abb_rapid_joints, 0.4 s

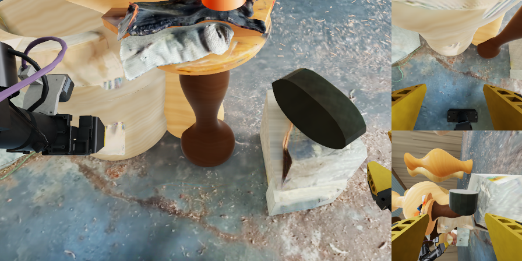R joints -41 45 30 7 -60 78, 275 -283 287, 95 32 -7, -4 -10 -99, 93. L joints 13 77 99 -82 6 11, 280 279 322, 49 0 -87, 1 -100 0, 93. Camera 12 8 721, 58 8 -81, 5 -100 -7
T_ROB_R: MoveAbsJ [-41.5,44.9,29.6,7.1,-59.6,78.2], vmax, fine, tool0;
T_ROB_R: g_MoveTo 92.9;
T_ROB_L: MoveAbsJ [13.2,77.5,98.7,-82.5,6.4,11.3], vmax, fine, tool0;
T_ROB_L: g_MoveTo 93.0;

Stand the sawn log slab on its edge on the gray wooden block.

T_ROB_R: MoveAbsJ [-41.8,45.1,29.4,0.0,-62.4,76.1], vmax, fine, tool0;
T_ROB_R: g_MoveTo 93.0;
